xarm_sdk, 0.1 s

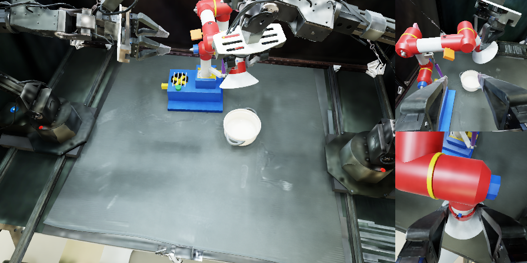R 68 -73 306, 28 18 -94, 43 -90 -5, 41. L 84 104 345, 26 -92 -30, -96 -28 2, 48. Camera -426 -59 777, 53 9 -84, 15 -99 -2
right.set_servo_cartesian([67.8, -72.5, 306.2, -176.9, -19.1, 24.3])
right.set_gripper_position(559)
left.set_servo_cartesian([84.3, 104.3, 345.4, 176.0, -72.8, -70.1])
left.set_gripper_position(648)

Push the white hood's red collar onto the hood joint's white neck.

right.set_servo_cartesian([72.4, -70.1, 306.1, -178.7, -19.4, 22.6])
right.set_gripper_position(0)
left.set_servo_cartesian([84.4, 104.4, 345.7, 175.9, -72.8, -70.0])
